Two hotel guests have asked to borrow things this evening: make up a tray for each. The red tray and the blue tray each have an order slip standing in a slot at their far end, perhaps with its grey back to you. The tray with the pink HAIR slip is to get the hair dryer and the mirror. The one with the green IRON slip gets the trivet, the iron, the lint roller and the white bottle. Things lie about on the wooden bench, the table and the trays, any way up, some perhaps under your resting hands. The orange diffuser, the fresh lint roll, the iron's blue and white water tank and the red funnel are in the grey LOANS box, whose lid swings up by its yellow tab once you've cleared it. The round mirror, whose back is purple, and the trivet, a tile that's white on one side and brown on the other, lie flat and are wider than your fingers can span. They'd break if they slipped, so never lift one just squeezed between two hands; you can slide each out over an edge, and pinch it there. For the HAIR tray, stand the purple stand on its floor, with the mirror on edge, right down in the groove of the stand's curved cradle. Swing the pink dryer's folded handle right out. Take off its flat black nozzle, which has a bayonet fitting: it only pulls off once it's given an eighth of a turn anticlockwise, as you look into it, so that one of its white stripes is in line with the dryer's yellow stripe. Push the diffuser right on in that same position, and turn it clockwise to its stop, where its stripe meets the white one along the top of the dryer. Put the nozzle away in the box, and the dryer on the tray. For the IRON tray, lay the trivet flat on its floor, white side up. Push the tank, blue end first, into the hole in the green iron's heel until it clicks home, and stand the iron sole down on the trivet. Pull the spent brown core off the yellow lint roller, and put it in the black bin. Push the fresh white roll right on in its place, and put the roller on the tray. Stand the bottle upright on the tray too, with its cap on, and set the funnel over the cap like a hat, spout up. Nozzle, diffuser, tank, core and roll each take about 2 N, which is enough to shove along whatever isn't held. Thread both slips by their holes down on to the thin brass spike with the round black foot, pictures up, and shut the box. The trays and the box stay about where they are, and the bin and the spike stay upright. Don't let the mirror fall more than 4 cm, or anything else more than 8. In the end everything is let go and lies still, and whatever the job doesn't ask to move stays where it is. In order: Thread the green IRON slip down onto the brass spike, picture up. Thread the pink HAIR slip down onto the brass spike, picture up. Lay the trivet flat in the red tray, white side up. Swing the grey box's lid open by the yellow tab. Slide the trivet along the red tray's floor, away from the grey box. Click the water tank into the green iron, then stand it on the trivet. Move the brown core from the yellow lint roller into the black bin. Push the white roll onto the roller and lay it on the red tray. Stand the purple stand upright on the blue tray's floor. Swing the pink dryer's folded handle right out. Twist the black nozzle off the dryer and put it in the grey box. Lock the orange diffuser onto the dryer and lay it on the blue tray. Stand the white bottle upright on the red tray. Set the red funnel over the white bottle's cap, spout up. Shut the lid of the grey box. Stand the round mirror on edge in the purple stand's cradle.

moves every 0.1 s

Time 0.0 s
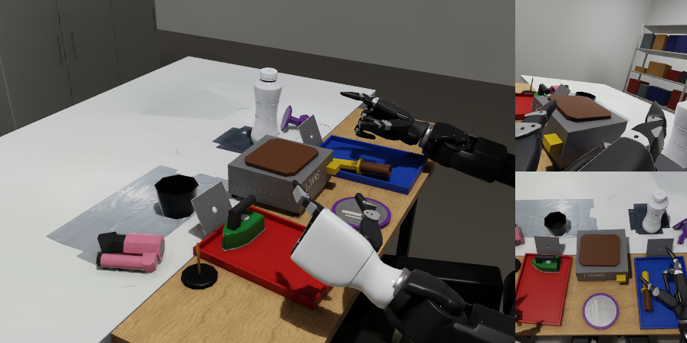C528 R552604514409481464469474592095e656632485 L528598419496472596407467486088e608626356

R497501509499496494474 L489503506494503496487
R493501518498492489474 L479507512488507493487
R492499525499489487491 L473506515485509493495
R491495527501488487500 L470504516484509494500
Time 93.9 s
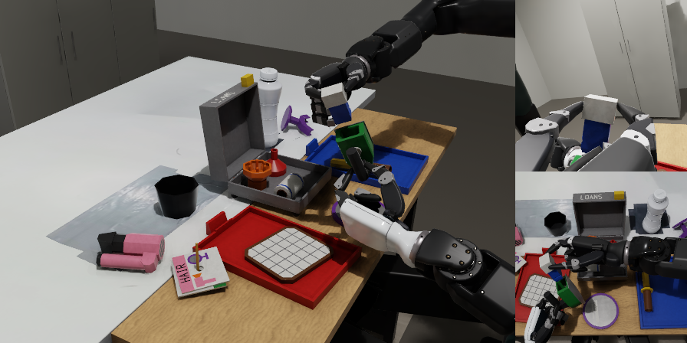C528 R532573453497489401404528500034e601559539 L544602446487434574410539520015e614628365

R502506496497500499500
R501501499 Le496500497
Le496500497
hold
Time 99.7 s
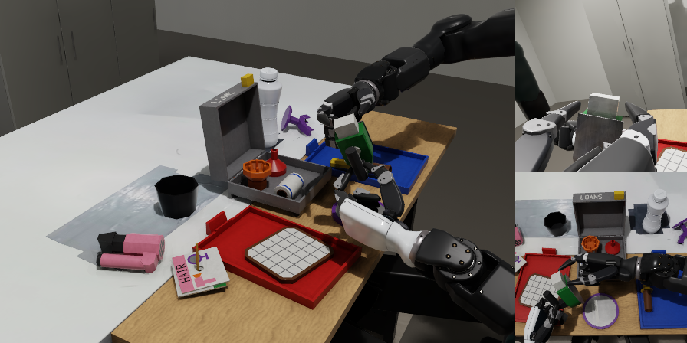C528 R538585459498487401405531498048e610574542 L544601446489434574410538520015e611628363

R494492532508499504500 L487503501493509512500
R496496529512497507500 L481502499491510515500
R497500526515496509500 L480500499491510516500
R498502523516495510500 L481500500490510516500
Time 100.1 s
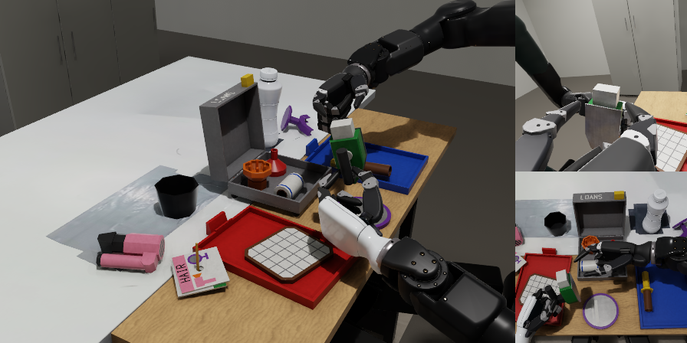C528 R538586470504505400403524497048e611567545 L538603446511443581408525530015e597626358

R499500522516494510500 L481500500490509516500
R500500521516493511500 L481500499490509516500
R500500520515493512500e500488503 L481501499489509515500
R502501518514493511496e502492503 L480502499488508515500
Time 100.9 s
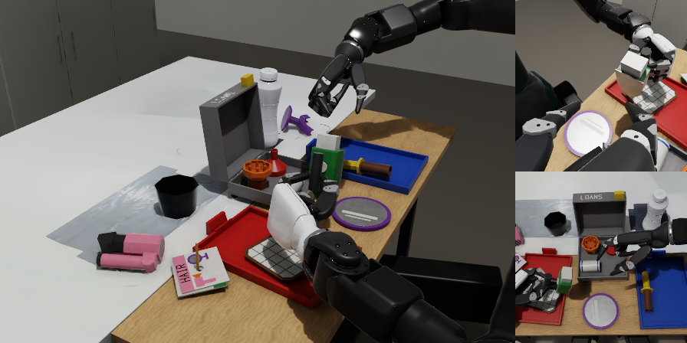C528 R542593484515548414401501483048e612559548 L526607446547481586412503548015e567615351

R507503512513492513500e506502504 L481502501486507514500
R506503510513492513495e507506503 L481502501485506513500
R506503507510492512495 L481502501485506512500
R509508507511491511500 L481502501485505512500
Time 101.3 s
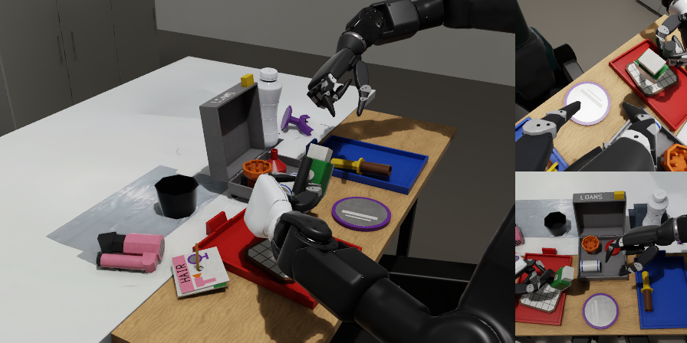C528 R544595488514567427405489471044e614559549 L520609447556507583417499556015e556607351

R508507507512491512500 L481502501485505513500
R507506506512491513500e507505503 L481501501485505512500
R506504506512491513500e507508503 L480501501484504512500
R506505504511491512495 L480502501484503512500
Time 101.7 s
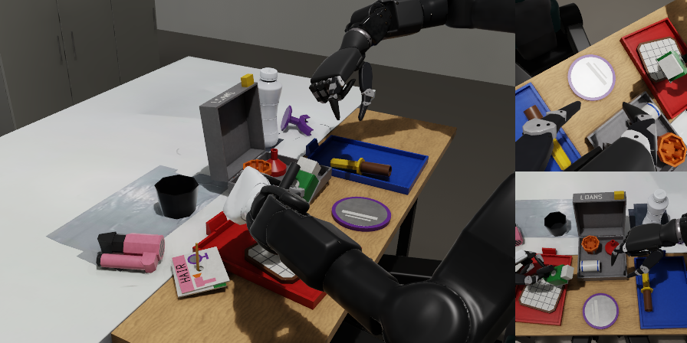C528 R547599492509582443412480457043e616559550 L514612447558533575421499562015e546598352

R507509505511491510495 L480502502484502512500
R505508505511491511500 L480503502484502512500
R503507506512491512500 L480502502485501512500
R503507506512490511500 L479502503485500512500
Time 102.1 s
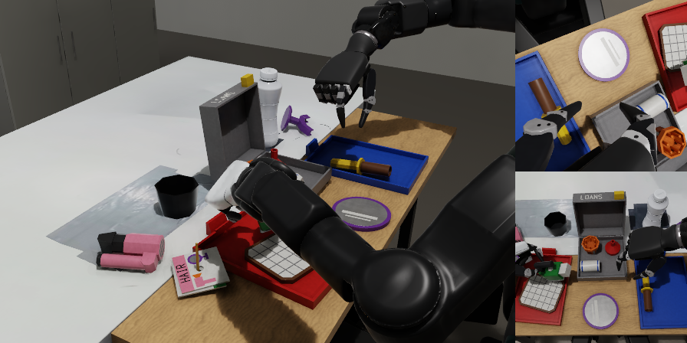C528 R549604495503592461421478443040e618558551 L507615447552558563423500564015e538591356

R502508506512490511500e502494502 L480503503484500512500
R501509508512490511495e499473502 L480504503484499512500
R502508509513490511495 L479504503485498512500
R499505514515489512500e499475501 L480505503485497512500
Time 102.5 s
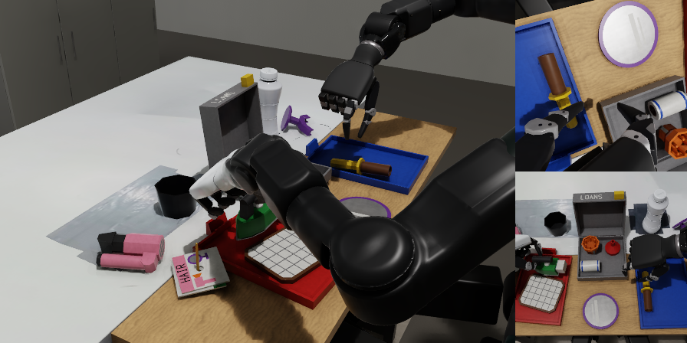C528 R550611499493597479432480430035e618552552 L499618448539578548421501562015e533586361

R497505512513490513500e501486501 L480506503485496512500
R500512514513490511500 L489501504492498507500
R501515514513491511500 L497497505
R501517515511493510500 L499498502e502507505
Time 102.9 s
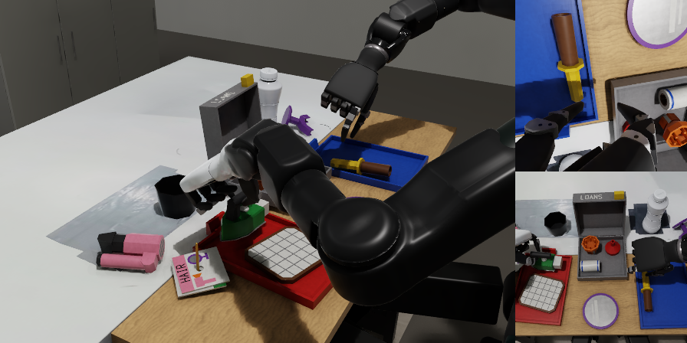C528 R549616506479598497445486418035e619549553 L495619448530586541420500560015e530583364

R504518512509494508500e503495502 Le503509504
R503515511507495506500e500491500
R502510509507495505500 L500502500
R496502506505496506500 L500502499
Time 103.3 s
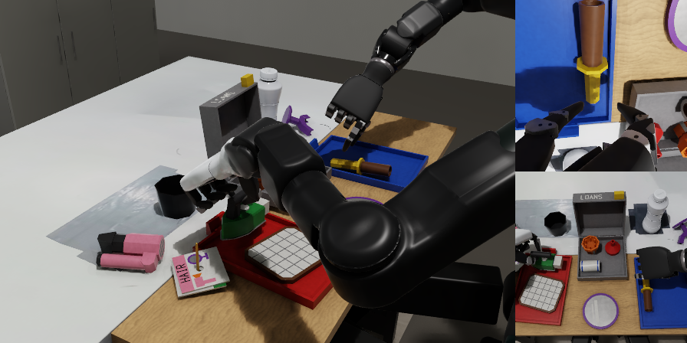C528 R551623511471595507451491413035e620549553 L495618448531586541420500560015e531585365

R499503503503497504500
R500504503502498503500e496490498 Le503509504
R500505503502498503500e495488497 Le504510505
R499502503503497503500
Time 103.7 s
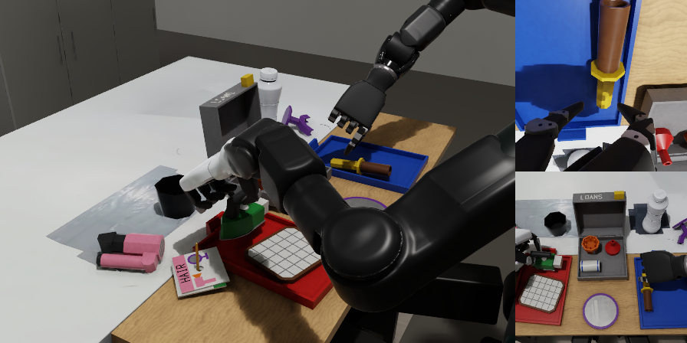C528 R552627514468594510453494412035e620547553 L495618448531586541420500560015e532587366

R495498500503497504500
R498501500502497503500
hold
R499499497e496495498 Le503507504
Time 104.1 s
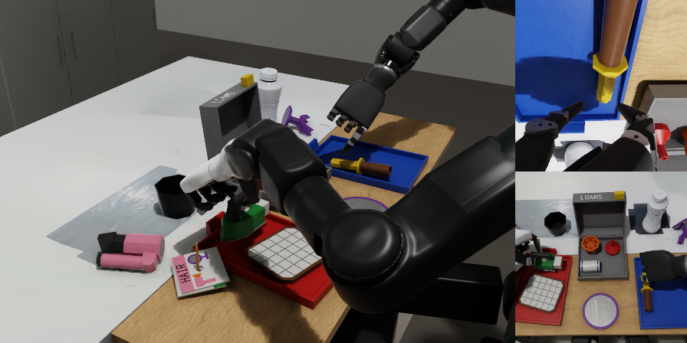C528 R552627515465593512456495411035e620547553 L495619448531586541420500559015e532587366

R498498497e496494498 Le502506504
R498497497
R495495495
R497496496
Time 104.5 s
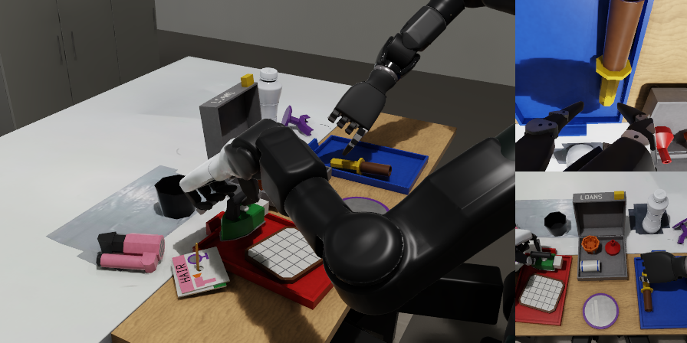C528 R552628515465593512456495410035e620546553 L495619448531586541420500559015e532588366

R498497497
R499498498
hold
hold
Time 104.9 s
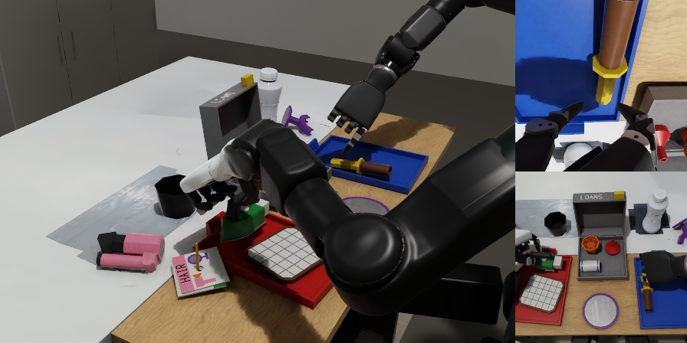C528 R552627515465593512456495410035e619546553 L495619448531586541420500559015e533589366

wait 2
L499507499501500500500
L499514497503500501500
L501516497
L503517496
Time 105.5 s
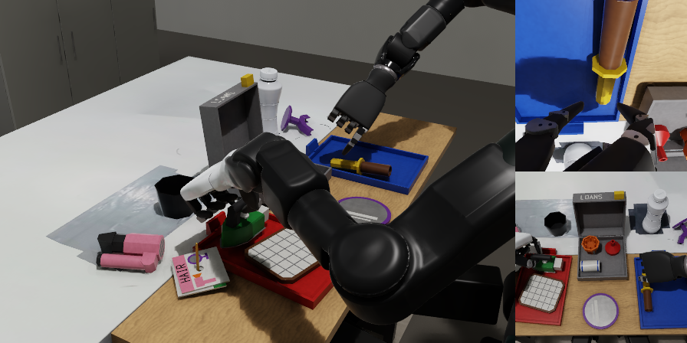C528 R552627515465593512456495410035e619546553 L495623447530585543420499560015e535591365

L506509495e510513497
L509502493e510513495
L512499493
L512501493
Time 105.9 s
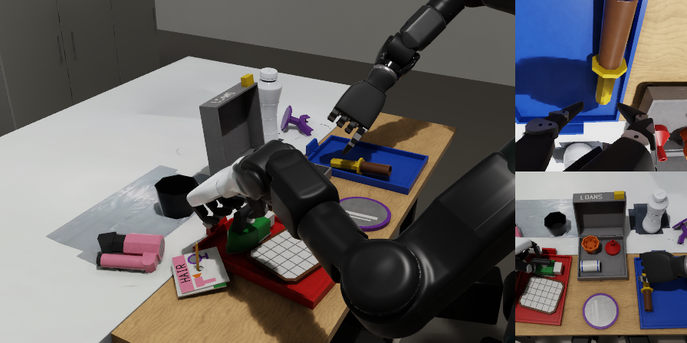C528 R552627515465593512456495410035e619546553 L498624446530585544420497560015e538595363

L512501492
L512502490
L510501490e512512494
L509502490e513515497
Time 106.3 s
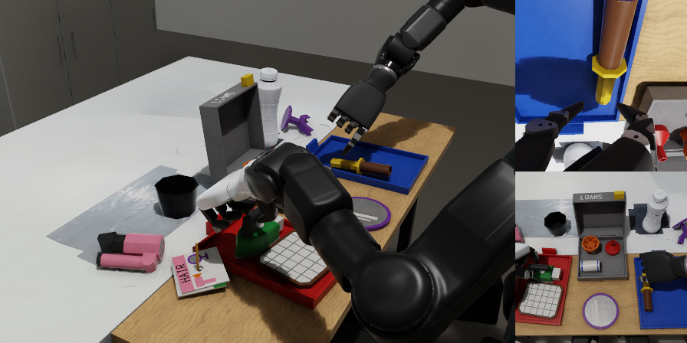C528 R552627515465593512456495410035e619546553 L501623442529586543420497560015e540597360

L509501494
L511502497
L506491498
L501481500e498501506
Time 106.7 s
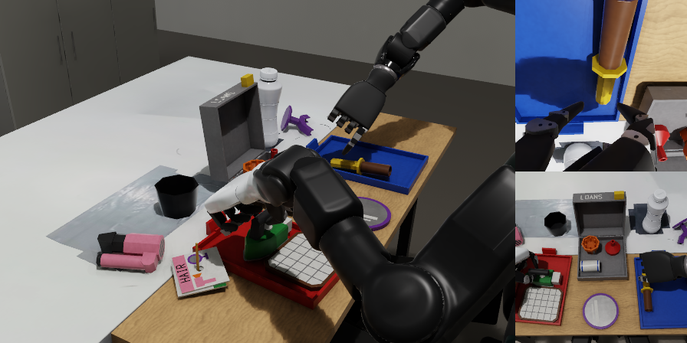C528 R552627515465593512456495410035e619546553 L505623440531585542420499560015e543600359

L513481496501506500500e502502499
L526486494502511501500
L532494491500512500500
L527500487499509499500
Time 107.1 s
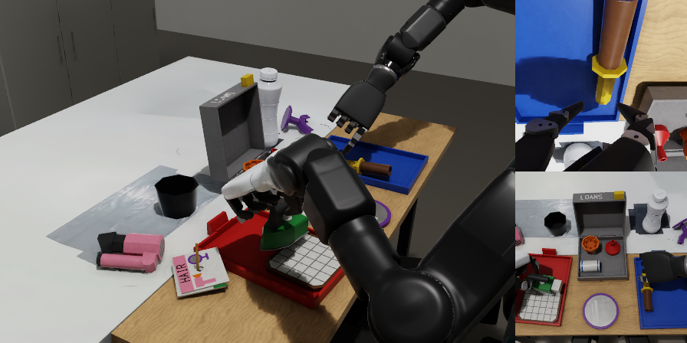C528 R552627515465593512456495410035e619546553 L514618439536585539428498570015e544600357

L520498489500507500500
L516499491500506500500
L514499493499505500500
L511499494499503500500
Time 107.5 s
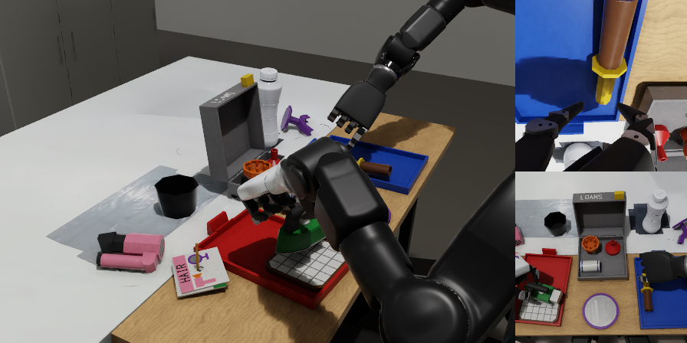C528 R552627515465593512456495410035e619546553 L520617436538585536434498575015e546599353

L509499496500503500500
L508499496
L508500496500503500500
L508499497500503500500
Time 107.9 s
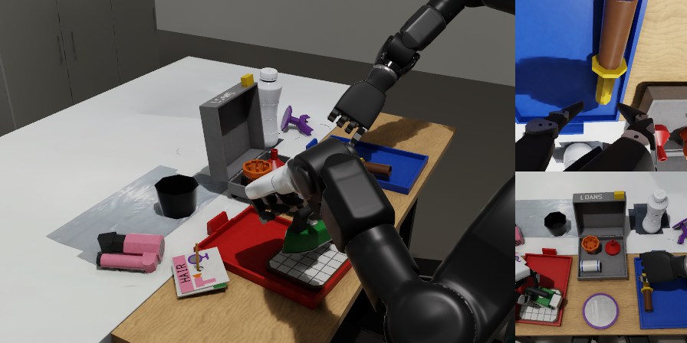C528 R552627515465593512456495410035e619546553 L523617435539585535437497578015e547599351

L508499497500503500500e499493492
L505499498e498492493
L501500497
hold
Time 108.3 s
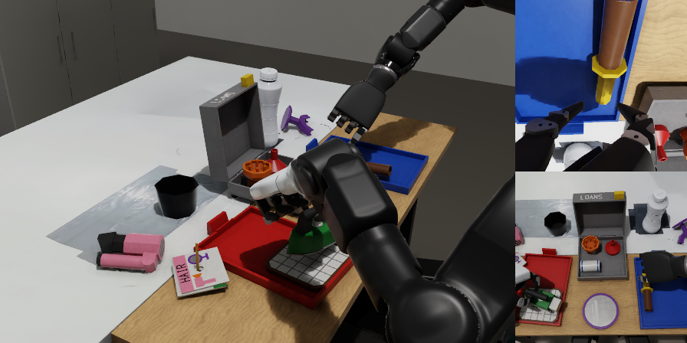C528 R552627515465593512456495410035e619546553 L524617434540585534439498579015e547597349

hold
hold
hold
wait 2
R498499500501501497500 L500505497500499499500
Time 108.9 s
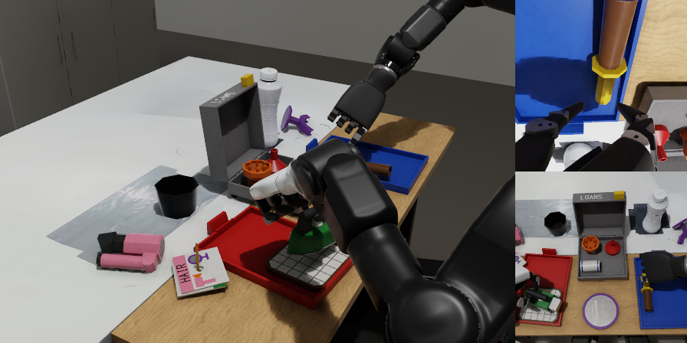C528 R552627514465593511456494410035e619546552 L524617434540585534439497579015e547597349

R496498500502502493500 L499511494
R496498500502501495500 L500515495
R496498500 L501516498
Re493489495 L501512500
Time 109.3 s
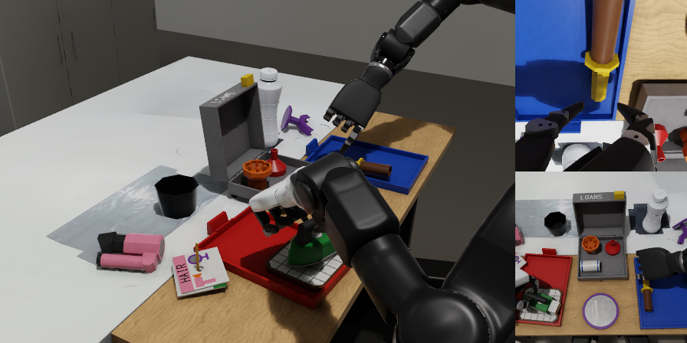C528 R551626513470595512454497411035e616544551 L524621432541585534438498579015e549598347

R501501502e492487494 L501509501
R499498501 L500504501499500500526
R497497499 L500501501499500500526
L500500500500500500513
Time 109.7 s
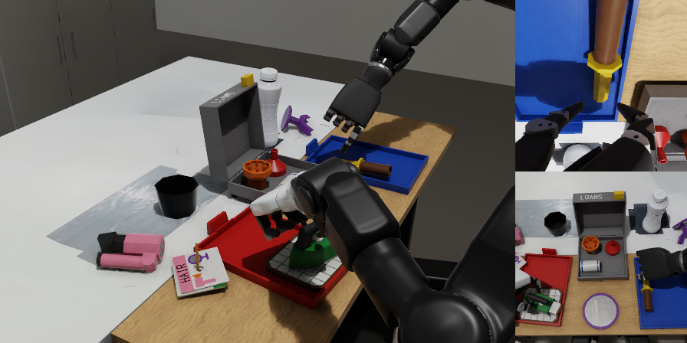C528 R551626514470594513455498411034e615541550 L525623432541585534438498579031e549599348

R502502501
Re494491495 L497489497
Re494490495 L494478495
R499498500 L494474489502498501500
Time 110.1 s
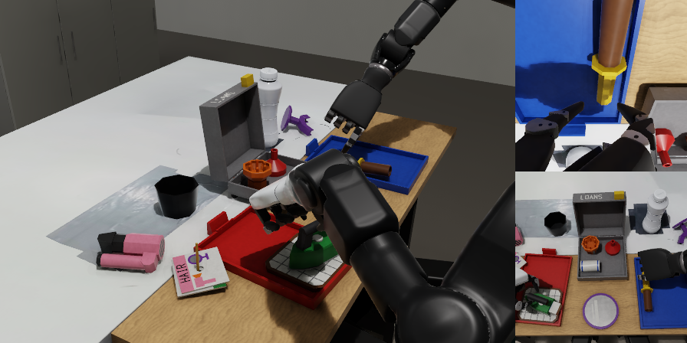C528 R551627514471595514454499411034e613540549 L524618432542584535439497579031e549597346

R498498499 L495476483504495501500
L501486475507492500500
L504496472508491499500
L507503472506491498500
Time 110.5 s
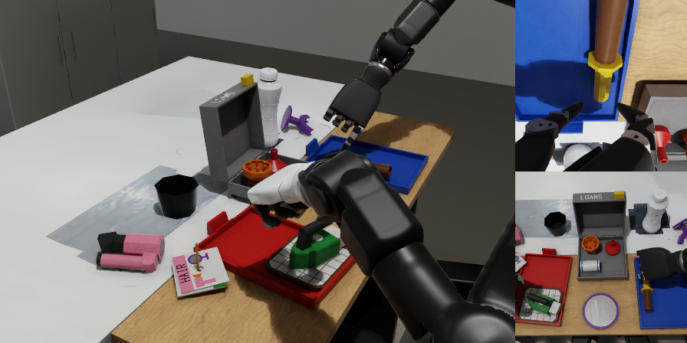C528 R550626514470594513454498411034e613539548 L523611424537580548431488572031e555596338

Re495494496 L506505482503494498500
Re495493496 L506504485503496498500
L505502487504496498500
L504502487503496499500
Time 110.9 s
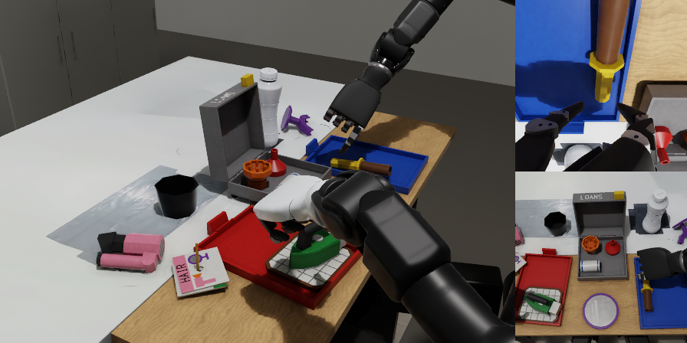C528 R551626514470595514454498411034e612538548 L525611419535576555427485567031e562597333

L504503489503496499500e518508495
L504502491503497499500e517509497
L504502492503497499500
L504502492503497499500
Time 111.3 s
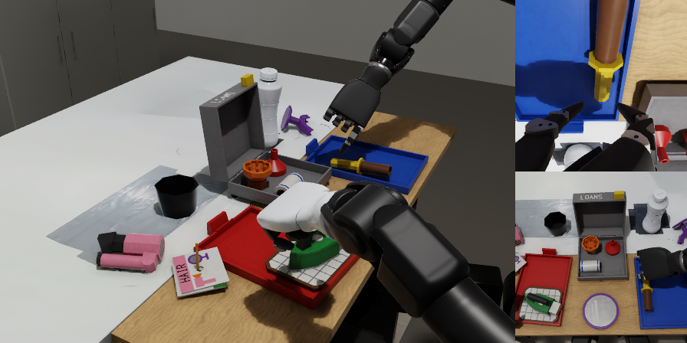C528 R550626514470594513454498411034e612537547 L526610415532574559424483563031e568598331

Re496495496 L504502492503497498500
Re496495497 L503502494
L502502497
L501502500
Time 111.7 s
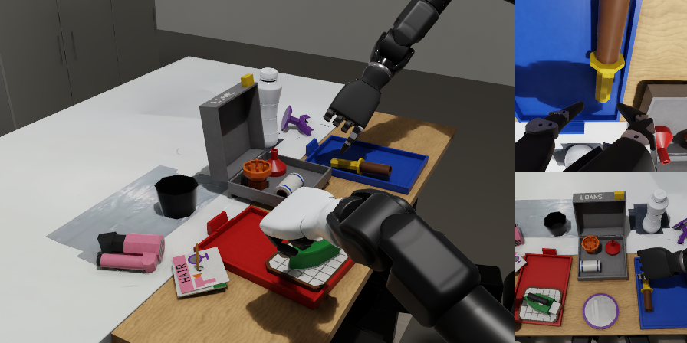C528 R551626514470595514454498411034e611536547 L526611413532572561423483561031e571599329

L501501500
hold
R499510500
R497520500
R498525500
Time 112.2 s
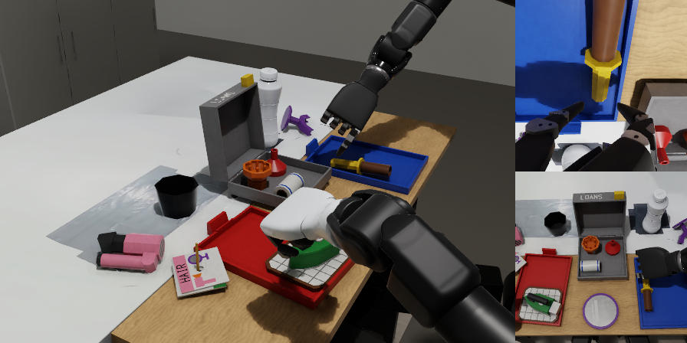C528 R549629514469594513454498411034e610538546 L526611413532572561423483561031e571599329

R501527500
R501520500
R501515500
R501509500500499500494
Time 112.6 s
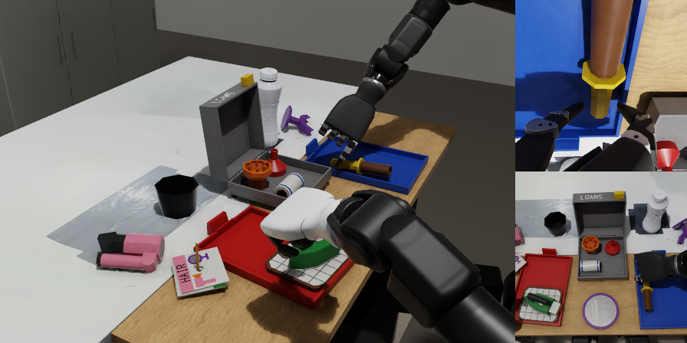C528 R548635514469594513455498411033e608543545 L526611413532572561423483561031e571599329

R502505501500499500494
R502503501500500499488
R502503501500501499488
R502502501500500499489
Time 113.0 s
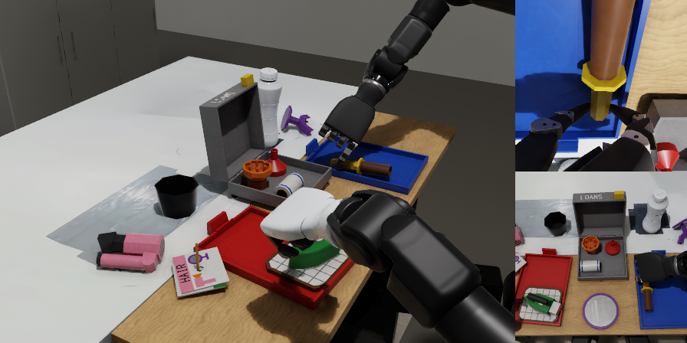C528 R548635514469594513455498411018e608544545 L526611413532572561423483561031e571599329

R502502501500500499492
R501502501500500500492
R501502501500500500495
R502502501500501499504
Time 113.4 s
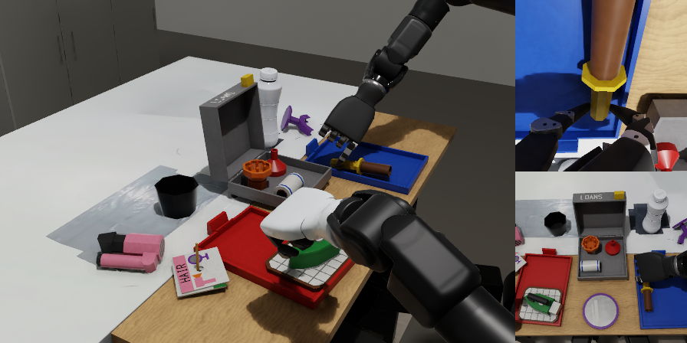C528 R548635514469594513455497411018e608544545 L526611413532572561423483561031e571600330

R502499501 L501496506504496505505
R502496501 L501492513509492510505
R501484501 L504491516512490511500
R501474500 L506492516512489510500
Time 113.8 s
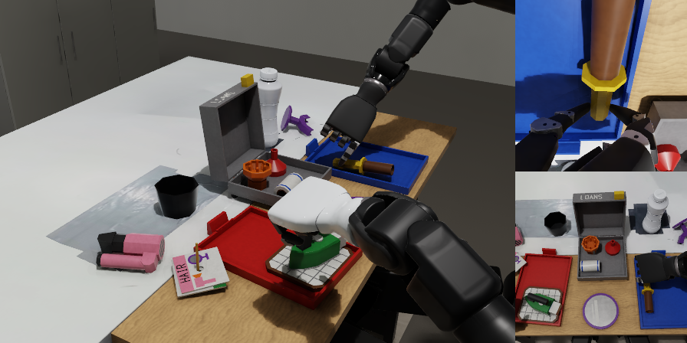C528 R550634514471595513454498411018e608542546 L526607418515568572421465550033e578606333

R493467495498501504500 L505491516512489509500e531536528
R486464491496503507500 L505491517513490509500e532537534
R481469483493506510500 L504490517513490509506
R478472478491508513500 L505490517513490510506
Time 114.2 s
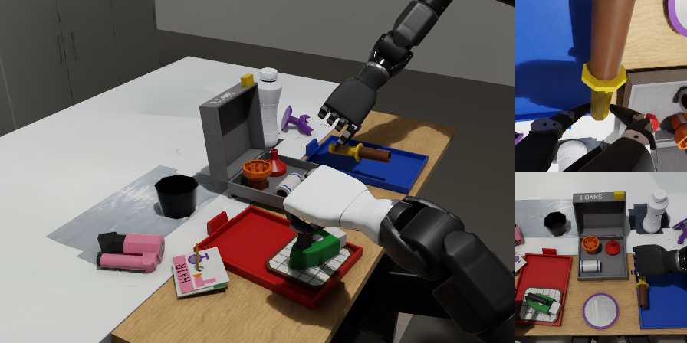C528 R545623509463592508450487414018e610538547 L527603423494556582421447531036e589618344

R486483483493505508500 L505494512509494506500
R489487483493505507500 L505496512508495505500
R483484479491508510500 L502493512509492508500e529521539
R488487481493505508500 L504494511508494506500e525518536
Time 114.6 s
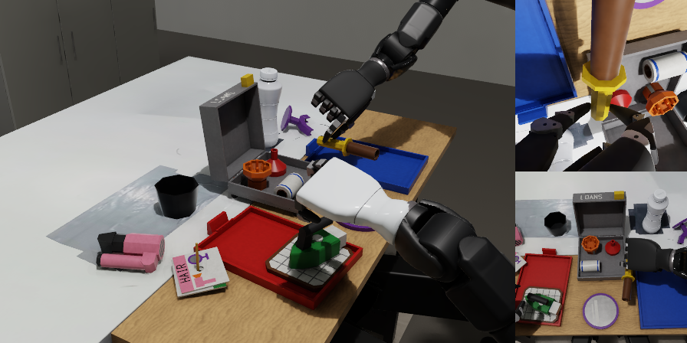C528 R538616503452588503445472421018e611541547 L528601428482546587425436518036e598625355

R489488481492505507500e504520504 L504494512510493505500
R484484477490507509500e503528504 L501492512510491509500
R489489481492505507500 L503495512508495505500
R491493481492505506500 L503496512508494504505
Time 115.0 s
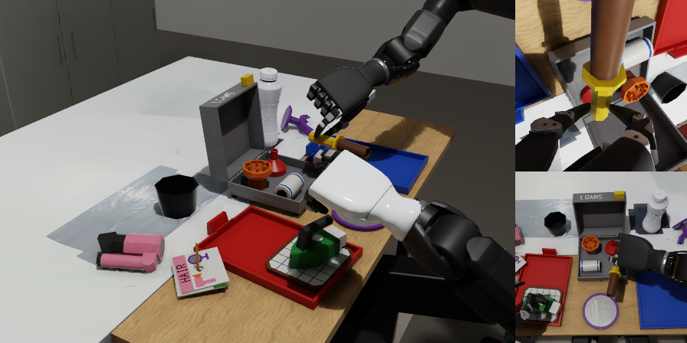C528 R533611496443582498443459429018e612548548 L529598432469533589431427503037e607629366

R485486476491507510500 L501493513509491509505
R488487479493505508500e501531499 L503496512508495505500
R490490476491504506500e504547497 L503497512508495504500
R486489475489507508500 L501493512509491509500
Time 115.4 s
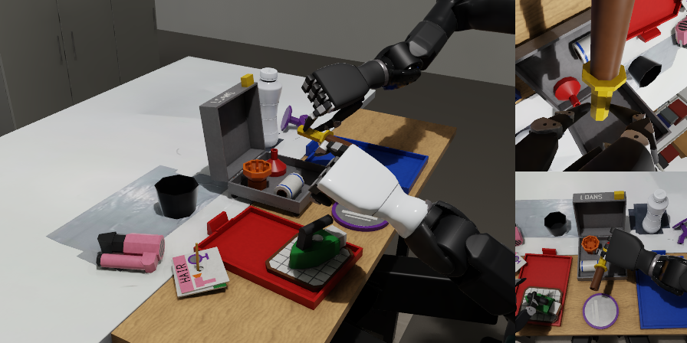C528 R526604490432573497444445438018e612561547 L529594436456519588441420488038e613631376

R492496480490505506500 L503496512508494506500
R494499476489505505500 L503497513509495505500
R486490475489507508500e501562474 L501493513509492508500
R490493477490504506500 L501496512507494505500e503500513
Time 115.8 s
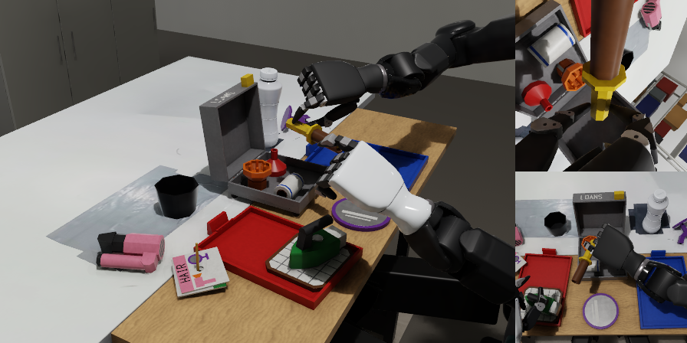C528 R521598482423563495448432449018e612580541 L530593440447504585451417473038e619631386

R493500474490503504500 L501499508504498501500e496501498
R489494479491505506500 L500500502
R488489477490505507500
R494495483493503503500
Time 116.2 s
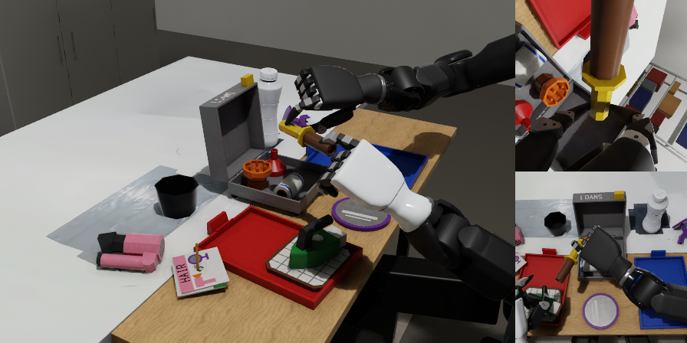C528 R518597475418557493451424458018e611593532 L531592441446502584451418471038e618631385

R495497487494502502500 Le493501490
R493492490495503504500e500523476 Le492501489
R492491491496504504500e501525474
R496497488495502502500
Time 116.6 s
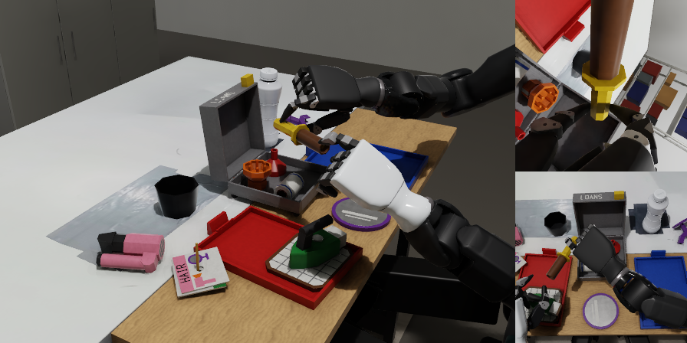C528 R515594472415552494453420464018e610600524 L530593441446503584451418471039e617631383

R497498489495501501500
R496495493497502502500
R495492495497502504500e502518477 Le495500492
R494491494497502504500e503521474 Le495500492
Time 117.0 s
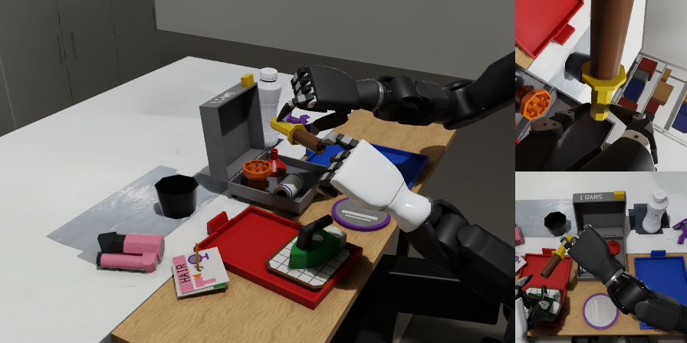C528 R513592470413548495456417467018e610604519 L530593441445503584451418471039e616631382

R497499493496501501500
R500500494
R500498499e501505494
R499497501e501503495
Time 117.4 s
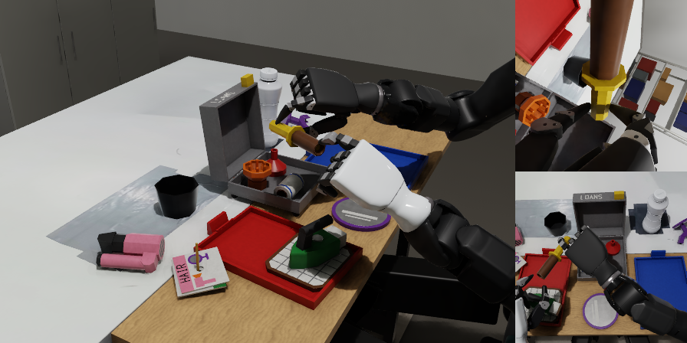C528 R513593468413548494456416469018e611608514 L530593441446503584451418471039e616631381

R499497500
R499497500
R499497501
R500498501
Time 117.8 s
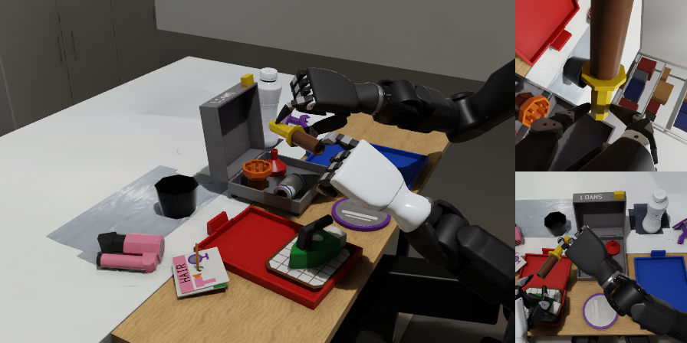C528 R513593468413548494456416469018e611608514 L530593441446503584451418471039e615631381

hold
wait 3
L494501507499500499500
L487501514498500498500
L486501517
